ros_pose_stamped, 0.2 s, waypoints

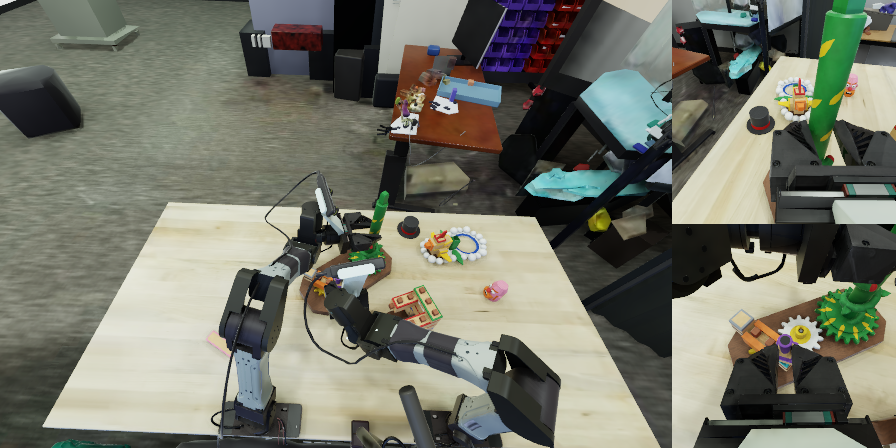R 325 66 127, 84 23 -49, 26 -96 1, 16. L 455 -32 216, 28 -95 -11, -96 -28 -3, 30. Camera -58 76 865, 63 1 -78, 4 -100 2
right_pose: {position: {x: 0.3251, y: 0.0664, z: 0.1272}, orientation: {x: -0.856, y: -0.117, z: -0.499, w: 0.065}}
right_gripper: {position: 0.0155}
left_pose: {position: {x: 0.4554, y: -0.0323, z: 0.2162}, orientation: {x: 0.591, y: -0.456, z: 0.539, w: 0.390}}
left_gripper: {position: 0.0303}

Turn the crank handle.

right_pose: {position: {x: 0.3251, y: 0.0664, z: 0.1272}, orientation: {x: -0.856, y: -0.116, z: -0.499, w: 0.065}}
right_gripper: {position: 0.0117}
left_pose: {position: {x: 0.4580, y: -0.0280, z: 0.2213}, orientation: {x: 0.594, y: -0.447, z: 0.538, w: 0.397}}
left_gripper: {position: 0.0000}
